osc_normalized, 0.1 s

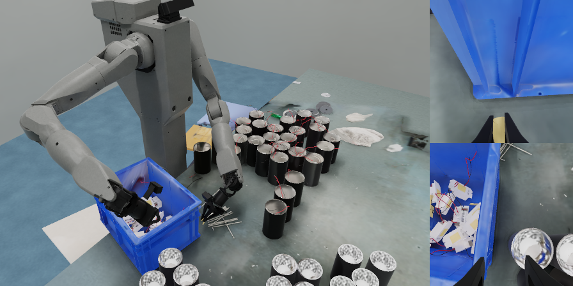R 454 -561 330, 6 57 -82, 99 -12 -1, 35. L 451 -267 61, -25 -78 -58, -95 30 1, 9. Camera 1096 -1131 1212, -46 68 -56, 83 56 0

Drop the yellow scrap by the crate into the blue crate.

[0.000, 0.000, 0.000, 0.000, 0.000, 0.000, 0.20, 0.001, -0.002, 0.133, 0.000, 0.000, 0.000, 1.00]
